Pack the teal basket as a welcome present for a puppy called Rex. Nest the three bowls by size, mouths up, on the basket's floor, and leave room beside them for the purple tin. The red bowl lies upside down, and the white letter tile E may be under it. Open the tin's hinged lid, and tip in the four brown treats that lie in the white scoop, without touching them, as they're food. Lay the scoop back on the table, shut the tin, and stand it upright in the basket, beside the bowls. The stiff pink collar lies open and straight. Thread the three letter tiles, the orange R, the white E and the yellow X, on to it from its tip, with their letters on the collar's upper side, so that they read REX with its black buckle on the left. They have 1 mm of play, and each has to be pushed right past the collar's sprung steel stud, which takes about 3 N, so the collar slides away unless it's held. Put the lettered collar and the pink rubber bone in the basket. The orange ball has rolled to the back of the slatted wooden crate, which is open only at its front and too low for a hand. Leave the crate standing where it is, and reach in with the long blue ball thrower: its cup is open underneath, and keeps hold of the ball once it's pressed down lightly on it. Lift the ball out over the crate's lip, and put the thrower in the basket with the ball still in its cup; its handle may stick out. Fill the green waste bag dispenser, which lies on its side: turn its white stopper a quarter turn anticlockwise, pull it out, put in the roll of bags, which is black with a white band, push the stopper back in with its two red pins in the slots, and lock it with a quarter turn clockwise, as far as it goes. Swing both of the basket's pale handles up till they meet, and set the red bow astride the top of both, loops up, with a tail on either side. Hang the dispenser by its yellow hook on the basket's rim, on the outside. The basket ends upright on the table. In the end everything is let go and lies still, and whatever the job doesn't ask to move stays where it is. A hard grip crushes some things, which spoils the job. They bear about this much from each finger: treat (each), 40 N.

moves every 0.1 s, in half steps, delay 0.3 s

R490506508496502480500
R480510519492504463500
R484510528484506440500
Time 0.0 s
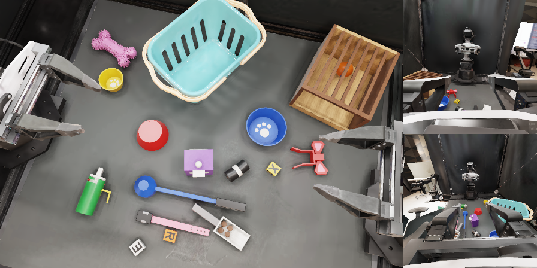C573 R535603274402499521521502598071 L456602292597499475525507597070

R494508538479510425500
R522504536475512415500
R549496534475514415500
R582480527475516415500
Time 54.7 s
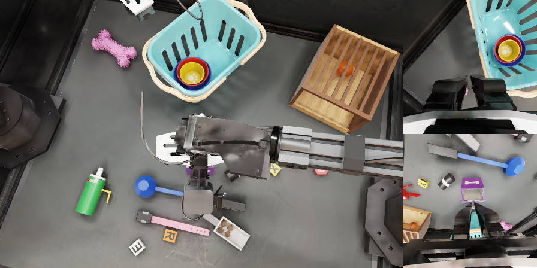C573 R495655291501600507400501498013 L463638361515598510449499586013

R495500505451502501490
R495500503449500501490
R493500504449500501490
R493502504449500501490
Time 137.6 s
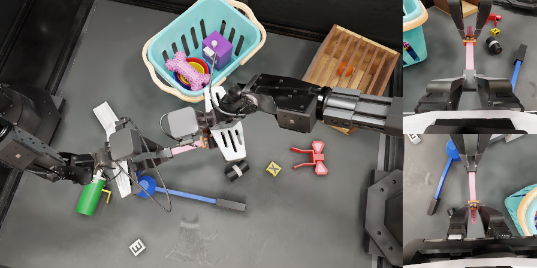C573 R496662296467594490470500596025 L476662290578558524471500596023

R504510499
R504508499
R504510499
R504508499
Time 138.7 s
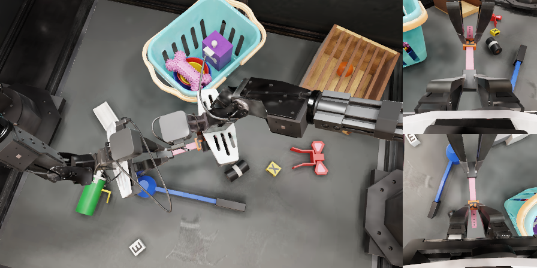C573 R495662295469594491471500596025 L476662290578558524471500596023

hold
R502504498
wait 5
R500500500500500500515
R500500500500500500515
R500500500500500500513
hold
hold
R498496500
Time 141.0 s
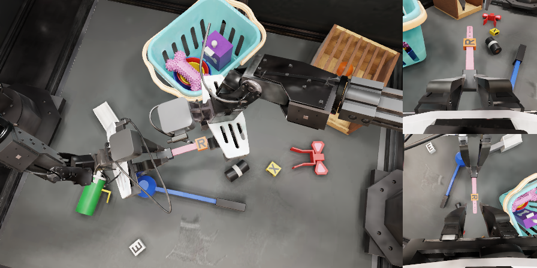C573 R498639294471595489470502595039 L476662290578558524471500596023

R440410454501538504500
R416448427501550504500
R403470413501560504500
R399484398498564511500
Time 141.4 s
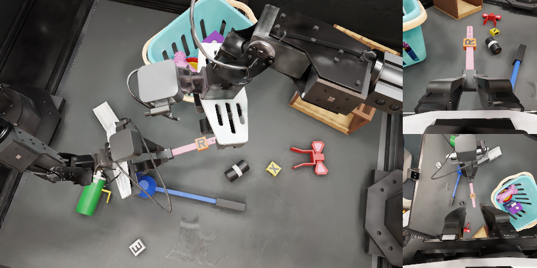C573 R492618291469595494488503599039 L476662290578558524471500596023

R401488387497566515500
R409486379495564522500
R416484373494562526500
R432490378492554526500
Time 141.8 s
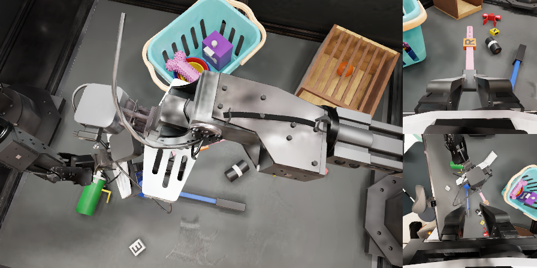C573 R476616273467594504530506595039 L476662290578558524471500596023

R444500386491548525500
R457524409494538518500
R465548428496530511500
R477582460500518498500
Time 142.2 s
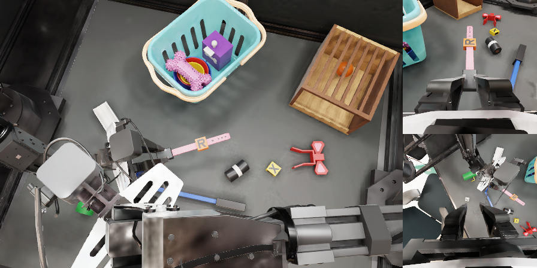C573 R464618250459590512562518576039 L476662290578558524471500596023

R486606483504508489500
R494632499506504480500
R497642507505502476500
R499644506506500474500
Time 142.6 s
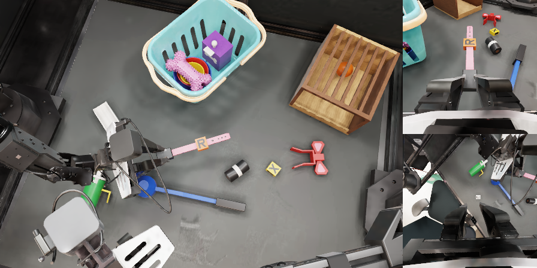C573 R460632240461591515572520566039 L476662290578558524471500596023

R499644506506500474500
R496606509504500483500
R494566510502500491500
R490522508
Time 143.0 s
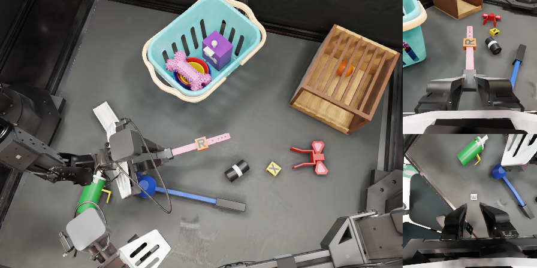C573 R461660239478596518575505566039 L476662290578558524471500596023

R488498509
R488484509
R490484508
R490484510
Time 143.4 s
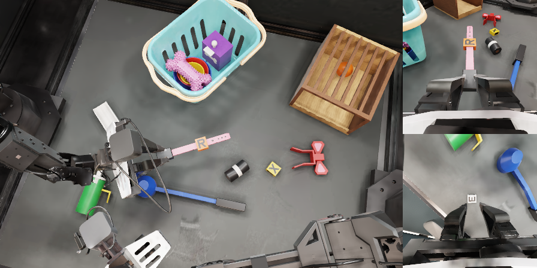C573 R461671239484597518575500566039 L476662290578558524471500596023

R490482510
R490482508
R492484508
R495488507
R497492505
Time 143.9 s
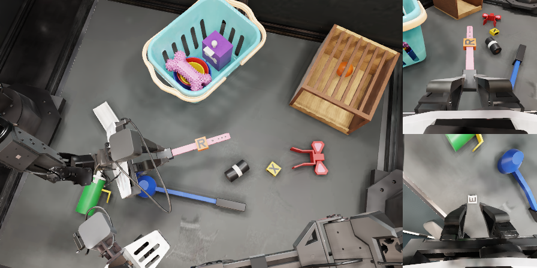C573 R461670239483597518575500567039 L476662290578558524471500596023

R498492502
R500492500
R498492498
R500492498
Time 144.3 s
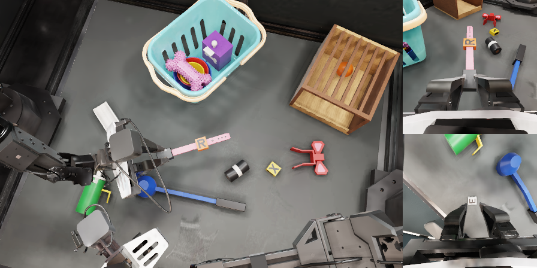C573 R460670240483597519575500566039 L476662290578558524471500596023

R500494500
R500494500
hold
hold
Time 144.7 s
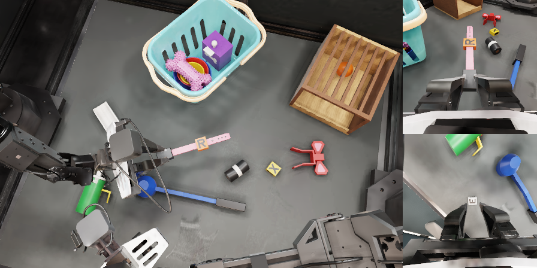C573 R460669240482597519575501566039 L476662290578558524471500596023

hold
R500526500
R500548500502502498500
R502554500
R506560501
R510560500
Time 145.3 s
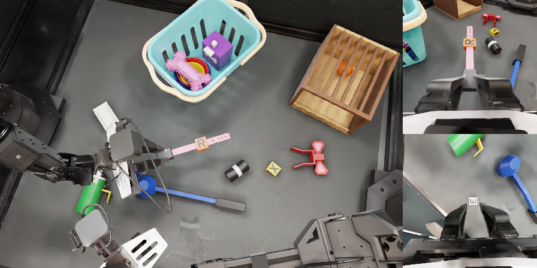C573 R459669240480596519575503566039 L476662290578558524471500596023

R510558500501502494500
R510550500
R510542500501500494500
R512538499501500494500
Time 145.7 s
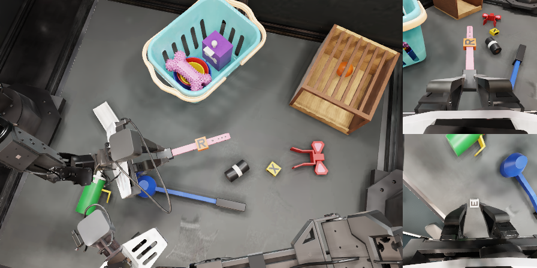C573 R458673240480596519575503566039 L476662290578558524471500596023

R512536499501500494500
R512534497501500494500
R510530500
R508524500
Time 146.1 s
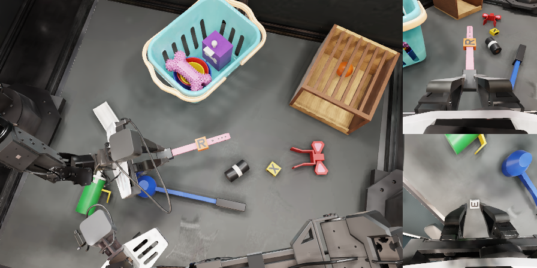C573 R458675240480596519575503566039 L476662290578558524471500596023

R506518499
R504510499
R502504498
hold
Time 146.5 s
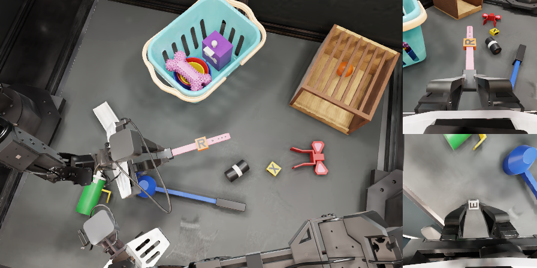C573 R460678240482597519575501566039 L476662290578558524471500596023

hold
hold
hold
R500498500500500500461
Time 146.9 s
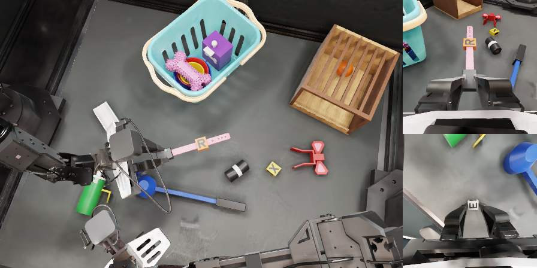C573 R460679240483597519575501566039 L476662290578558524471500596023

R500498500500500500461
R500498500500500500475
R500498500500500500475
R500498500500500500475
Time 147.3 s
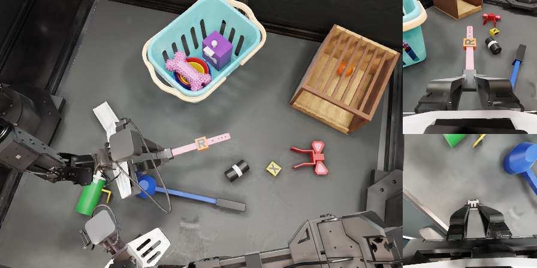C573 R460679240483597519575501566025 L476662290578558524471500596023

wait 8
R498468500
R498436500500500502490
R496386501499500513490
R491346498497498523490
R492322500497498531490
R496328501498498529490
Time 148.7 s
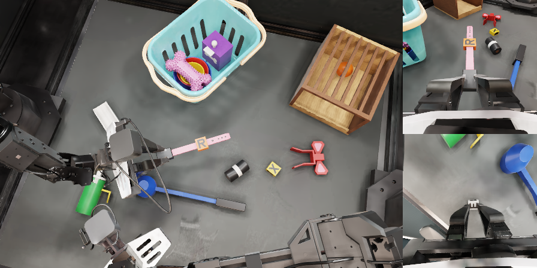C573 R461673240484597519576500565025 L476662290578558524471500596023

R499334496498498527490
R502336498498498527490
R503344505495504526490
R507352515495510524490
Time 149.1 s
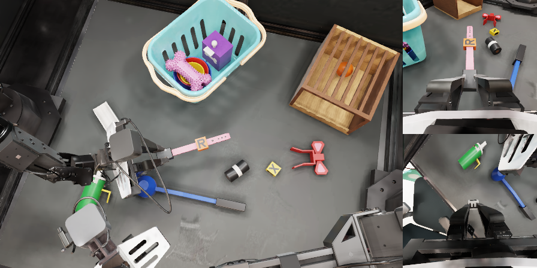C573 R459645241468593518575514564025 L476662290578558524471500596023

R522384542493526516490
R531410567490540508490
R548442604485558499490
R558466629482572494490
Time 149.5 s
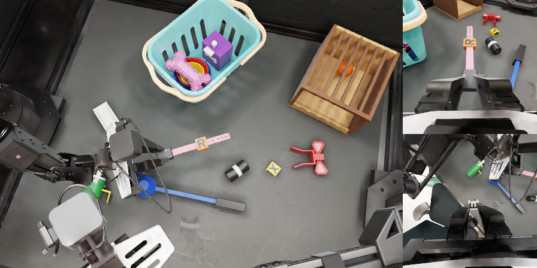C573 R461623242459590517577524559025 L476662290578558524471500596023

R573482635483580489490
R584494629484582485490
R594498618486582483490
R600498609486582483490
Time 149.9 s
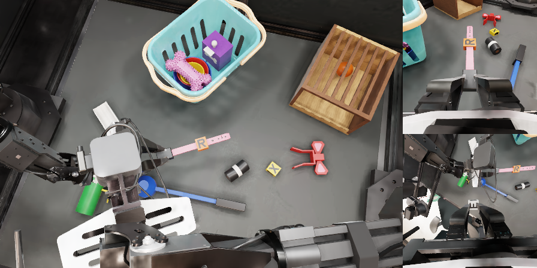C573 R470617262470593523595526519025 L476662290578558524471500596023

R604494600488584484490
R609494592490584482490
R613492585492584481490
R616492579494584481490
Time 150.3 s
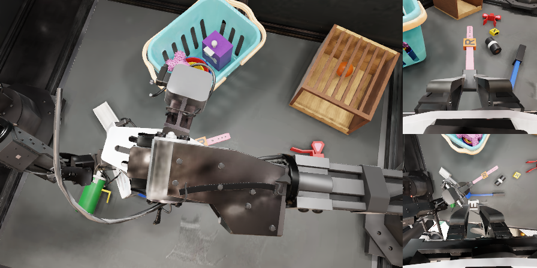C573 R485617282492597524593516466025 L476662290578558524471500596023

R613500565496580480490
R610506553498576480490
R591532539498562482490
R574552530498548484490
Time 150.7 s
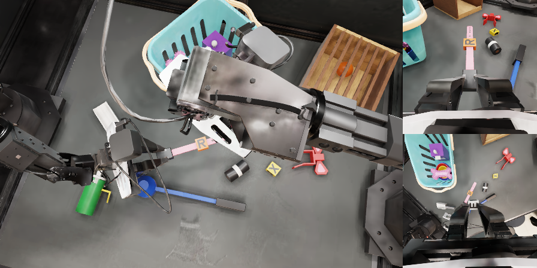C573 R504616297513597518563506422025 L476662290578558524471500596023

R549590518499530488490
R533614511498518492490
R517642504499508496490
R511656502
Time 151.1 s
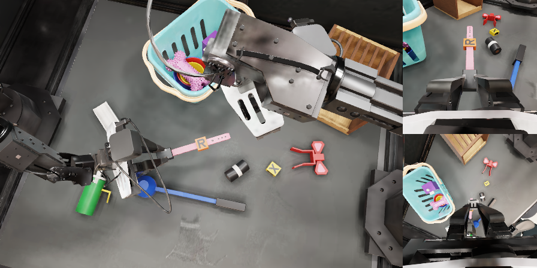C573 R517624303526596511535502406025 L476662290578558524471500596023

R504650499
R502642498497500495490
R488600492497500495490
R478566486499500494490
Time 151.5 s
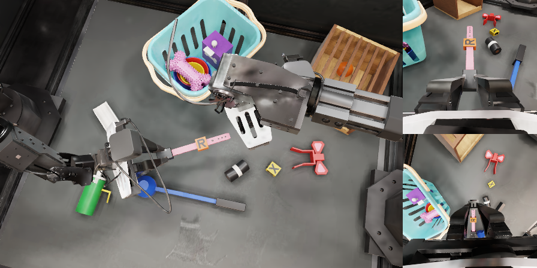C573 R518648303525596511531503405025 L476662290578558524471500596023

R487536489499500494490
R490518490
R496510493
R499508494
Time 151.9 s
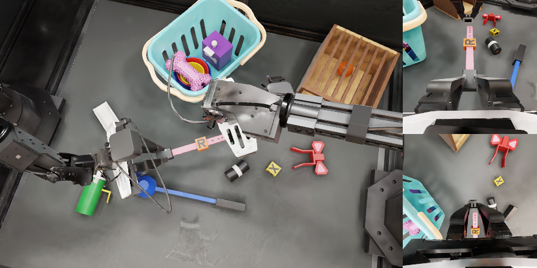C573 R515660303527596510530501405025 L476662290578558524471500596023

R499508494
R499508496
R499506494
hold
